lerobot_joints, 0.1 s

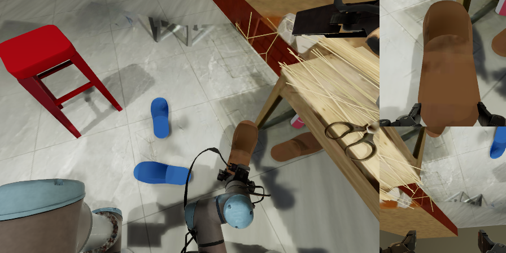R joints 82 -116 82 -113 -83 -4, 433 -200 701, 84 0 -54, 0 100 1, 88. L joints 10 -78 125 -157 -60 127, 353 -166 107, 53 -20 -82, -36 -93 0, 79. Camera 159 9 857, 51 3 -86, 1 -100 -3
{"right_j1.pos": 81.9, "right_j2.pos": -116.0, "right_j3.pos": 82.2, "right_j4.pos": -112.6, "right_j5.pos": -82.9, "right_j6.pos": -3.5, "right_grip.pos": 100, "left_j1.pos": 10.3, "left_j2.pos": -78.0, "left_j3.pos": 125.3, "left_j4.pos": -157.4, "left_j5.pos": -60.3, "left_j6.pos": 127.2, "left_grip.pos": 91}

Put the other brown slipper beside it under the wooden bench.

{"right_j1.pos": 81.9, "right_j2.pos": -116.0, "right_j3.pos": 82.2, "right_j4.pos": -112.6, "right_j5.pos": -82.9, "right_j6.pos": -3.5, "right_grip.pos": 100, "left_j1.pos": 8.2, "left_j2.pos": -82.2, "left_j3.pos": 128.0, "left_j4.pos": -162.1, "left_j5.pos": -64.5, "left_j6.pos": 139.4, "left_grip.pos": 66}
